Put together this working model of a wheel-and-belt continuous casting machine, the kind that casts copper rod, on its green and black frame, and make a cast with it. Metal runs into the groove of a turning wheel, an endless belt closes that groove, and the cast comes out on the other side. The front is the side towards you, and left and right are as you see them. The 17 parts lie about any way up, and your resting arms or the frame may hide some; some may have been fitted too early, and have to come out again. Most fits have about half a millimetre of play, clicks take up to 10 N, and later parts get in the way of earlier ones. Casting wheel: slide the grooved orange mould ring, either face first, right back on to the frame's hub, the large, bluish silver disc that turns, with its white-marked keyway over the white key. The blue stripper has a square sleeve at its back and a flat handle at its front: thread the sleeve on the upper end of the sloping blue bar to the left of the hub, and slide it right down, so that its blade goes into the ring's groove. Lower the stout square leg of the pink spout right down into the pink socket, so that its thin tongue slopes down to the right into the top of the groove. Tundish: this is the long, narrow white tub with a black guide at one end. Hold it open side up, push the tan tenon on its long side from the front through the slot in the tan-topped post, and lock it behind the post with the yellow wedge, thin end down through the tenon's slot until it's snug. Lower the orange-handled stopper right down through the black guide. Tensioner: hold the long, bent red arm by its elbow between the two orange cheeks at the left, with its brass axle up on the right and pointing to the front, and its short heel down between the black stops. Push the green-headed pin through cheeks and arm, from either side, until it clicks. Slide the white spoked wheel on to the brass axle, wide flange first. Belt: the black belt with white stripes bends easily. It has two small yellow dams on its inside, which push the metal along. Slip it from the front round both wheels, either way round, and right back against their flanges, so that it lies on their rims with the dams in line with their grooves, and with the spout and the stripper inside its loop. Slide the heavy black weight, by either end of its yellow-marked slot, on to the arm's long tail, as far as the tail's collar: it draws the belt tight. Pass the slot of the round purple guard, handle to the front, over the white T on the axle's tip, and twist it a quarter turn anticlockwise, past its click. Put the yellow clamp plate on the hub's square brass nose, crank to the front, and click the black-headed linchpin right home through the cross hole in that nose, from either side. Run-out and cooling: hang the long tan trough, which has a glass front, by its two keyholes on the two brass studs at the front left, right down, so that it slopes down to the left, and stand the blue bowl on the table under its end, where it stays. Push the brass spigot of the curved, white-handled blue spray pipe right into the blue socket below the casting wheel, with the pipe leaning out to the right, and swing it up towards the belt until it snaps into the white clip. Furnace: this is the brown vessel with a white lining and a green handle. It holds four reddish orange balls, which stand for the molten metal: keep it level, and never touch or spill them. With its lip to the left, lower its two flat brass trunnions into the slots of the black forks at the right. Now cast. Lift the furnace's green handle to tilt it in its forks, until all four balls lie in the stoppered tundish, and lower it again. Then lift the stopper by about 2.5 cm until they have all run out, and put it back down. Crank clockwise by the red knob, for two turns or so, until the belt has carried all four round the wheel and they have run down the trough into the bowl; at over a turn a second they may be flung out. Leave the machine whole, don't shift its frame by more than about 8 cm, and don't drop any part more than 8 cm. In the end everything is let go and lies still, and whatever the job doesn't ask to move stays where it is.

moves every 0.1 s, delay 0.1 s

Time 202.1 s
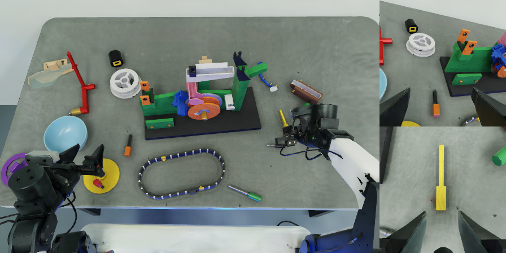C565 R576707343490587549598500520033 L434664316525544586595470487069

R498506505
R499506504
R498506504
R498507504
R499506504
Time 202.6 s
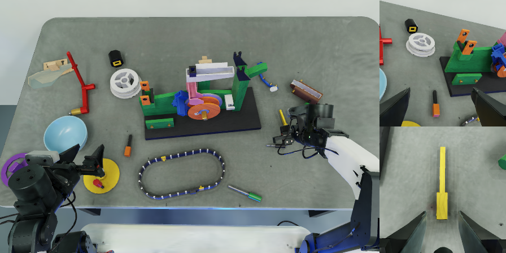C565 R575710345490586549598500520033 L434664316525544586595470487069

R500503502500500501467
R500501501500500500467
R500500500500500500481
R500501500500500500489
R500501500500500500489
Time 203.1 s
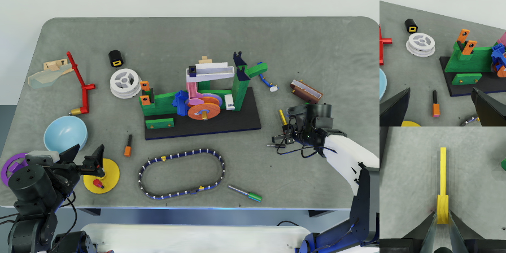C565 R575711346490586550598500520012 L434664316525544586595470487069

R500501500500500501489
hold
hold
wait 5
R500492499
R500483499
